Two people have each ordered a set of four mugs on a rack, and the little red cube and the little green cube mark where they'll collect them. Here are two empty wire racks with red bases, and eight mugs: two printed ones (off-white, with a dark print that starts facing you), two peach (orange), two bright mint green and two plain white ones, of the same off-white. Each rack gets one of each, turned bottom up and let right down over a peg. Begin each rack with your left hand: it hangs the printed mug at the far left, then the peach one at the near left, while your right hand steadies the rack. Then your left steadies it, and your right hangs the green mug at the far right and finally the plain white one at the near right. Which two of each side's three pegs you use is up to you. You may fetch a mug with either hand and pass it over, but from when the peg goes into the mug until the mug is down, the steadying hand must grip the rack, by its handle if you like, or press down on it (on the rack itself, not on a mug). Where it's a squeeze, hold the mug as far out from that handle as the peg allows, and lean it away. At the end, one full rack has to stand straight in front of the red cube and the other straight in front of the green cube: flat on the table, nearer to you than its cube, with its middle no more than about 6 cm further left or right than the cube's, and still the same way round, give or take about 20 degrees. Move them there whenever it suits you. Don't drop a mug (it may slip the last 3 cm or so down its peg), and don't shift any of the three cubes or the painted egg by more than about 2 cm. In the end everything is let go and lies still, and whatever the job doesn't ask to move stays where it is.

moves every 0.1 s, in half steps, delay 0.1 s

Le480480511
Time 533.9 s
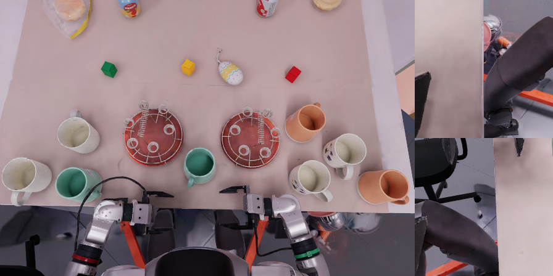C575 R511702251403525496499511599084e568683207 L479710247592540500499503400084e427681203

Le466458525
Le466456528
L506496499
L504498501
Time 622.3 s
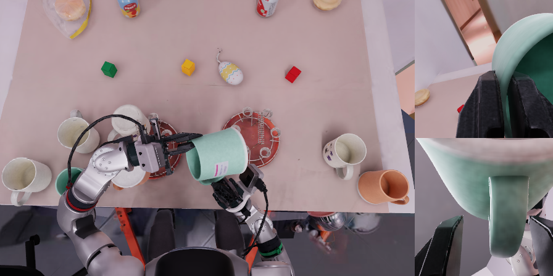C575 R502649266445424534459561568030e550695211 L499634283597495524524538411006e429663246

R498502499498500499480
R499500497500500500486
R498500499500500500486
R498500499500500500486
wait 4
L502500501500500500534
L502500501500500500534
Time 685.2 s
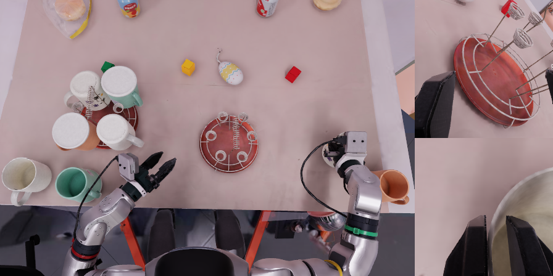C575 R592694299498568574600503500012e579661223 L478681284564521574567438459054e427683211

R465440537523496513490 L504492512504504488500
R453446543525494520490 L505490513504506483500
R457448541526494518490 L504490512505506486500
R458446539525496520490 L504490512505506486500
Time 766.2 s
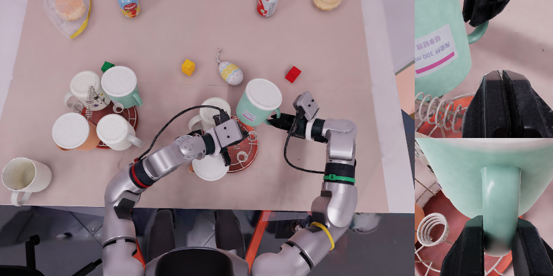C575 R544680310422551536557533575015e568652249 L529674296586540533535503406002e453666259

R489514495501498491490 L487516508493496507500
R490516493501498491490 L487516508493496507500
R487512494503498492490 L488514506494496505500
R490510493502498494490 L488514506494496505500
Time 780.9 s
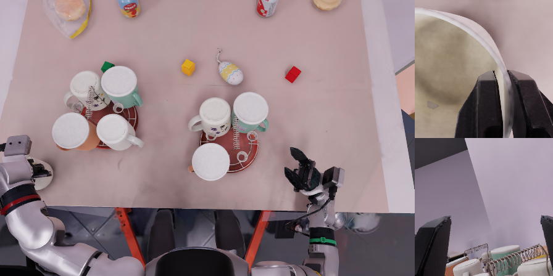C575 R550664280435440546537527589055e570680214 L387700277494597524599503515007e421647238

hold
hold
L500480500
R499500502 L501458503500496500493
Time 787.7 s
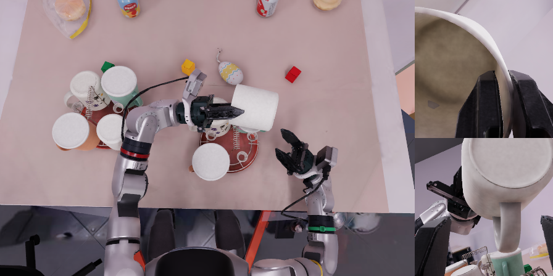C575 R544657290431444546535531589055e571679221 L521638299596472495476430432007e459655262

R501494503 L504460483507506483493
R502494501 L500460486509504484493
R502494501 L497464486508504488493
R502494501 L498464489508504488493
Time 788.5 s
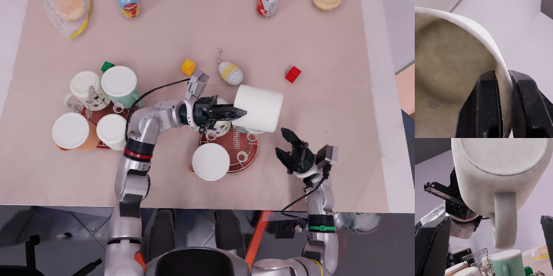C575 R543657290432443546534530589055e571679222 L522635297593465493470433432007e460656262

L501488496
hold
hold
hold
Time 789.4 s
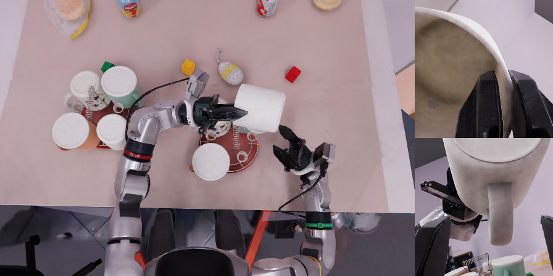C575 R541655292432441543534528590055e569680224 L522633296593463492468434432007e460656262

R458506522507500497500
R466502518
R471500514
R476498510
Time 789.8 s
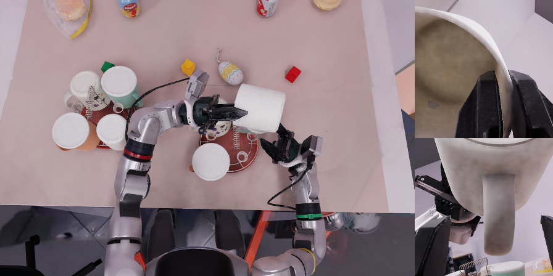C575 R534655295432440541534524591055e566682229 L522633296593463492468434432007e460656262

R478496507
R478494507
R479494505
R479494505
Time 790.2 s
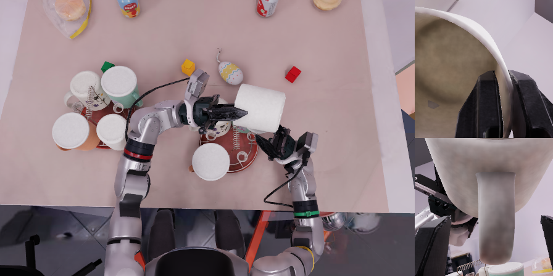C575 R531654297432440542534524591055e565682231 L522633296593463492468435432007e460656262

R481494504
R484496501500500500460
R488500499500500500460
R491500499500500500460
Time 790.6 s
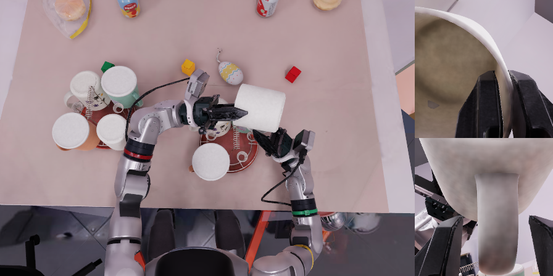C575 R530653298432440542534525591040e565682232 L522633296593463492468435432007e460656262

R493502500500498500479
R494502498500498500483
R493502500500498500483
R494502498501500498483
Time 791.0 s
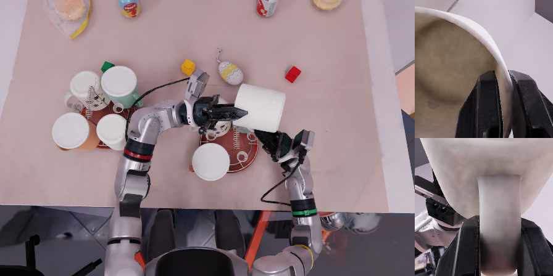C575 R529653298432440542534525591018e564683231 L522633296593463492468435432007e460656262

R494502498
R496502499
R496502499
R496502499
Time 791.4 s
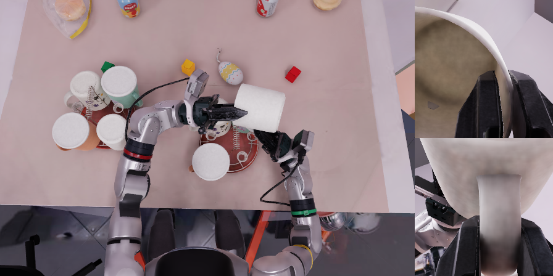C575 R529653298432440542534524591018e564683232 L522633296593463491468435432007e460656262

R496502499
R496502499
R496502499
R497502498
L501500498500500500533
L500500500500500500533
R504494501 L500502500499500502523
R510488500 L501506503496500502505
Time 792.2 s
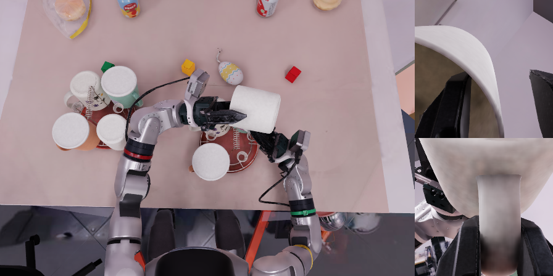C575 R527655298430443542534525591018e564683231 L522632296592462491467436431037e460656262

R509488501 L499508504
R507490500 L499508504
R504494501 L499504502
R503496499
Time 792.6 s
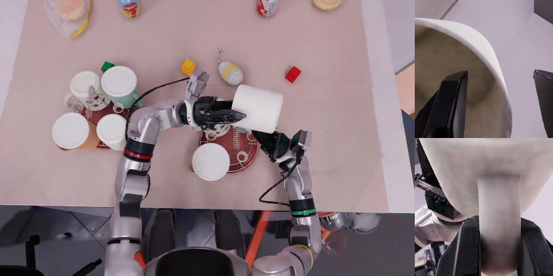C575 R528654298431441542534524591018e564683232 L522632296592463491467435432039e460656262

L497504501
R509498497 L485506504
R518496495 L474510506
R526496491 L463516508
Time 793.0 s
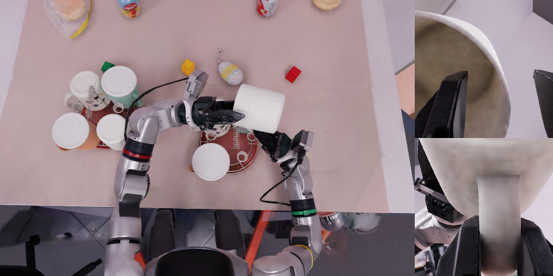C575 R529653298431440542534524591018e565682231 L520632296592463491467435432039e459656262

R528496491 L457520509
R529486483494498488490 L469530510509494511467
R529474476490498476490 L484536509518490523467
R520470468490498469490 L490540510526486530481
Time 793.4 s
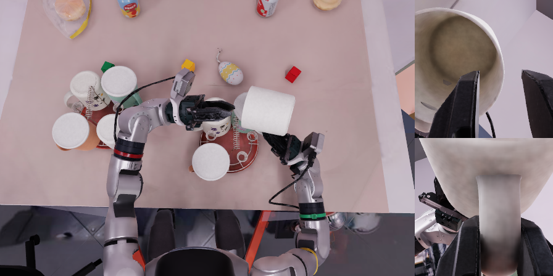C575 R535651295428445543536523590018e569679229 L514636298594466492470436429016e456655262

R514472466492498470490 L489538512527484531500
R510480465492498470490 L483538517526482533500
R510486465493500468490 L481536521523482533500
R511492466494502467490 L475534526520480534500
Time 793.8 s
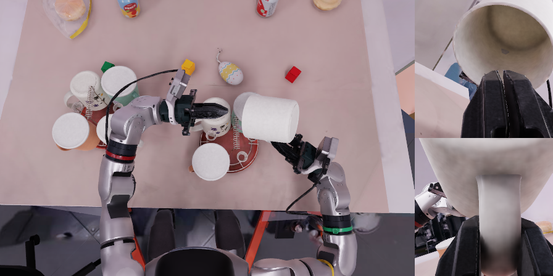C575 R537648289418464544539521590018e577669222 L512641300599485496489444418003e452654261

R514496466496502468490 L471530528518480534500
R519500462497502469490 L469526527517480536500
R524504458498502467490 L471528528515480537500
R523512463500504466490 L484534523518482537500
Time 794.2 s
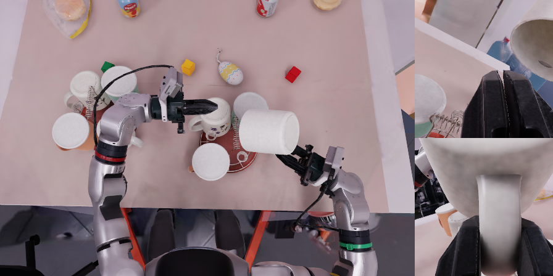C575 R539649282413483546543517589018e580660214 L507647304600506507509453412003e448652260

R519516469499504463490 L497540518520486538500
R514520476496504463490 L518544510523492538500
R513524482493506464490 L530548506524494536500
R512528486492506465490 L547544496528500529500
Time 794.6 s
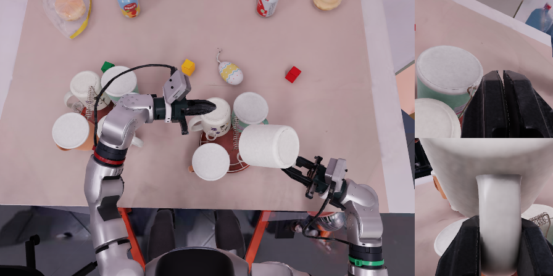C575 R542653276411503546546511588018e580655208 L507654307595527516524467409003e447651260

R511528491494506467490 L558542487531504526500
R511522495495506475490 L544534489524504519500
R511520498494506477490 L544532486521504515500
R513522499494508477490 L546536483523504513500
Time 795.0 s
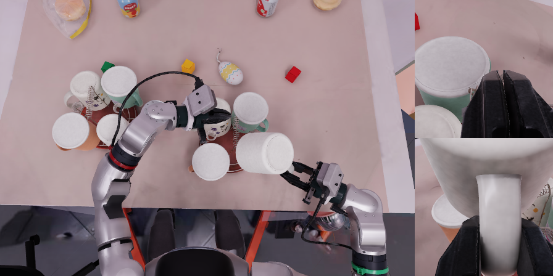C575 R542657274414520546548505587018e580653206 L517661304591538517524486404003e450653261

R514526500493508475490 L549538478523506513500
R513516502496508485490 L530522489517502507500
R515514503496508488490 L517524500508500503500
R515514503498508489490 L508530506
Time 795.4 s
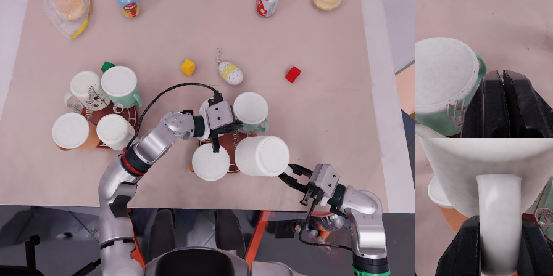C575 R542660273417531546549502587018e580651205 L524666300589542518521497402003e453657261

R515516503496508488490 L507534507
R514512505497508491490 L503530509503496499500
R514510505497508491490 L504522508
R514510505498508492490 L504518508
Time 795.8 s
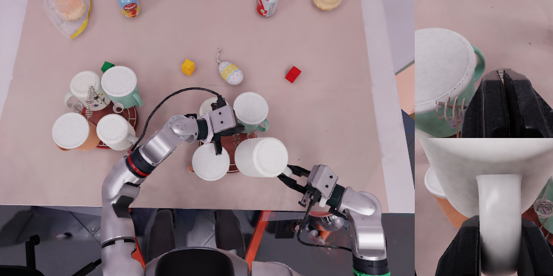C575 R542661272419536547550500586018e580651205 L526672299589542517520498402003e454660261

R514510505497506493490 L503516507
R514510505497506493490 L502516508
R514510505497508493490 L502516508503498499500
R515510503497508493490 L500520507
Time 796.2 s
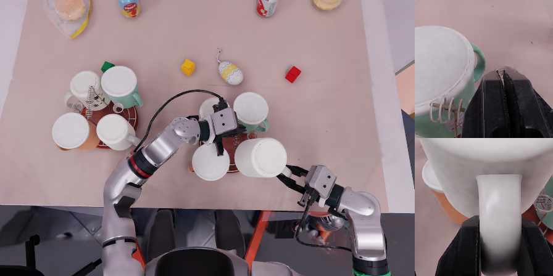C575 R542662272420539547550499586018e580650205 L527674299589542518520499402003e454661260

R514506505498508496490 L495520507
R515504506498506499490 L494520505
R514504505498506499490 L494520505498496503500
R514504505498506499490 L494520505495496504500
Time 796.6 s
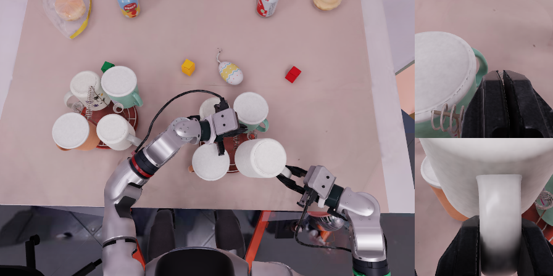C575 R543663272422541547551499586018e580650204 L528674300590540518519501402003e455662260

R511504505 L492520504495496504500
R508500503 L492520504495496504500
R503500502 L492520504495496504500
L492520504495496504500
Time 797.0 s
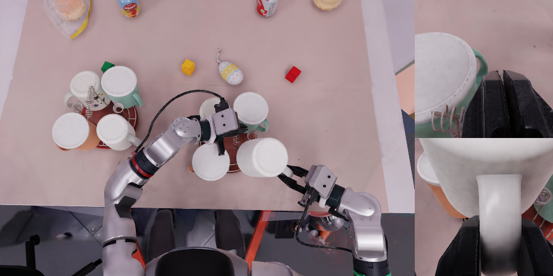C575 R544663272423542548552499585018e580650204 L528674300590539518519501402003e455662260

L492518504497496505500
L492516504495496504500
L495516504496496502500
R501506498 L495516504495496504500
R501512498 L495516504498496503500
R504518498501502503490 L493516503497496505500
R502520497 L493516503497496505500
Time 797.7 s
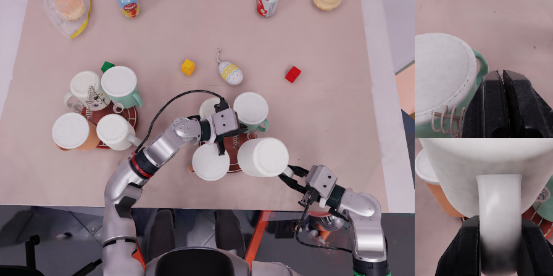C575 R544664273423542548553499585018e580650204 L528674300590539519519502402003e455662260

R501516496 L493516503495498504500
R498514496502498501490 L493516503
R499516497502500504490 L492516504
R499518497 L492516504497496505500
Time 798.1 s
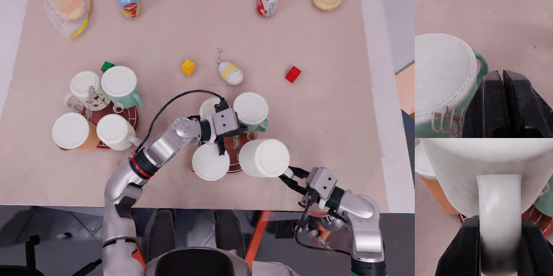C575 R545667272423540550554499584018e580652203 L528674300590539519520502402003e455662260

R499518497 L492516504497496505500
R501518496 L493516503497496505500
R501516496502498504490 L493516503497496505500
R498512496 L493516503495498504500
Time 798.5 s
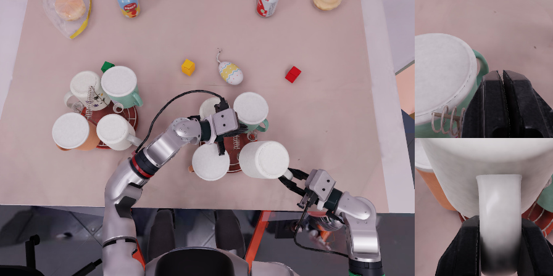C575 R546670272423539551555499584018e579654202 L528674300590539519520502402003e455662260

R497512498 L493516503
R495514497 L492516504495498504500
R495516497 L492516504497496505500
R497518498 L492516504497496505500
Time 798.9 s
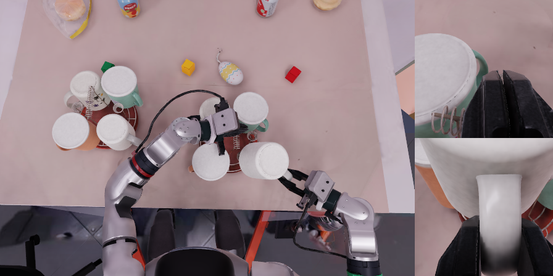C575 R546672272423538551555500584018e579655201 L528674300590539518519501402003e455662260

R497518498502500501490 L492516504497496505500
R497518498 L493516503497496505500
R494514498 L493516503497496505500
R491514499 L492516504497498505500
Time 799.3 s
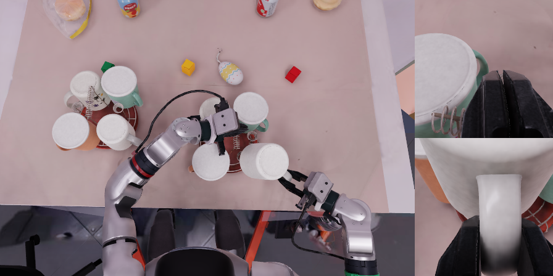C575 R547675272423537552556500583018e579657201 L528674300590539519520502402003e455662260

R492514502 L492516504
R492516502 L492516504
R492516502497498501490 L492516504497496505500
R490518500 L492516504497496505500
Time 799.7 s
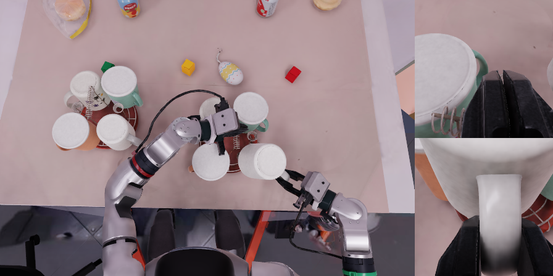C575 R546678272423537552556500583018e579658201 L528674300590539518519502402003e455662260

R490518500 L492516504495496504500
R490514500 L492516504495496504500
R492512502498498499490 L493516503495496504500
R491514503 L493516503495496504500
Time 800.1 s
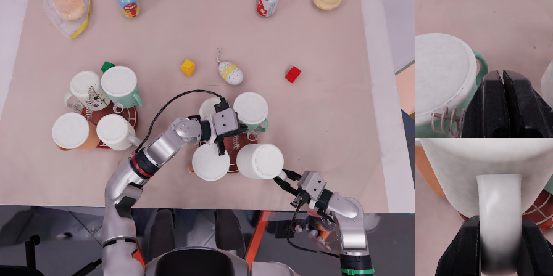C575 R545680273423538551556501583018e579659202 L528674300590539518519502402003e455662260

R489514502498498496490 L492516504495496504500
R488516504 L492516504496496502500
R486516503498496496490 L493516503
R486516503497496498490 L493516503495496504500
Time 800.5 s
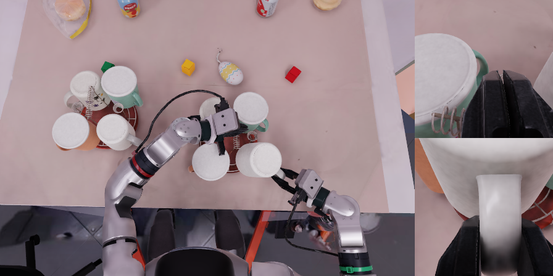C575 R545683274424540552557501582018e579659203 L528674300590539519519502402003e455662260

R487512501 L493516503495498504500
R490514500495496494490 L492516504495498504500
R490516500492496490490 L492516504495496504500
R490518500492496487490 L492516504497496505500
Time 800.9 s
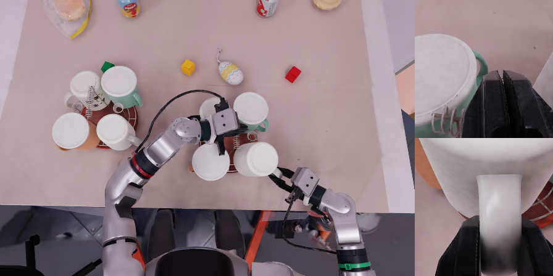C575 R544685275425543550556501583018e579659205 L528674300590539518519501402003e455662260

R490518500492498487490 L493516503497496505500
R491518499492498487490 L493516503497496505500
R491516499494498488490 L492516504497496505500
R492516497492498490490 L492516504495498504500
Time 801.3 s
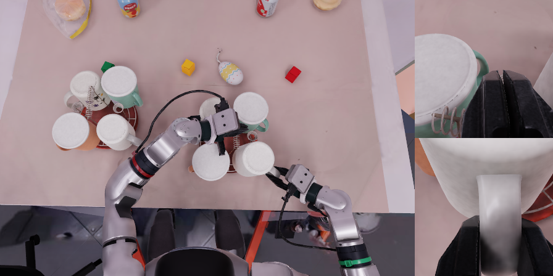C575 R543688275428551548556501583018e580656207 L528674300590539519520502402003e455662260

R494518498492498490490 L491516503495498504500
R494520498491498489490 L492516504495496504500
R494522498491498489490 L492516504497496505500
R495522497491498489490 L492516504497496505500
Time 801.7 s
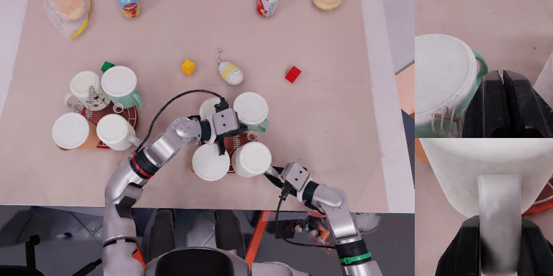C575 R543691276432557546556501583018e580655209 L528674300590539518519502402003e455662260

R495520497492498490490 L492516504497496505500
R495514497494498491490 L492516504497496505500
R495514497496498495490 L491516503497496505500
R495516497 L491516503495498504500
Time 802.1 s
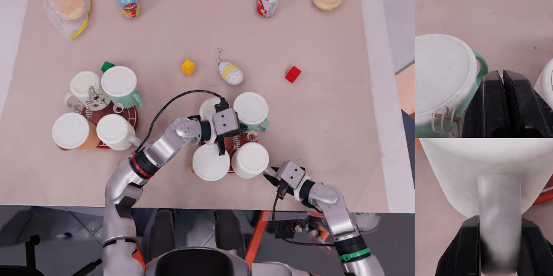C575 R543694276435563543556501583018e581653211 L528674300590539519520502402003e455662260

R494518498497496498490 L492516504495498504500
R494518498 L492516504495498504500
R494518498498498496490 L492516504497496505500
R495518497 L492516504497496505500
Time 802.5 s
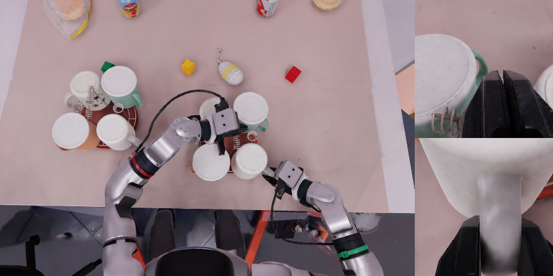C575 R543696276436564542556502583018e581654212 L528674300590539518519501402003e455662260

R495516497 L492516504497496505500
R495514494 L492516504497496505500
R497512493 L492516504497496505500
R500500500500500500490 L492516504497496505500
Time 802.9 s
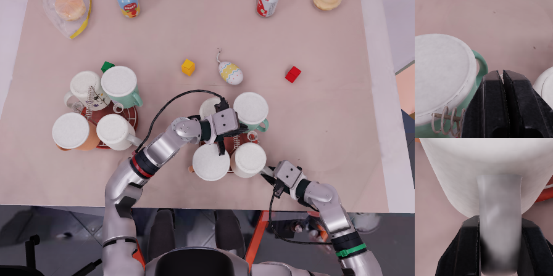C575 R542697276436564543556500583018e581655212 L528674300590539518519501402003e455662260

L493516503497496505500
L492516504497496505500
L492516504495496504500
L491516503495498504500
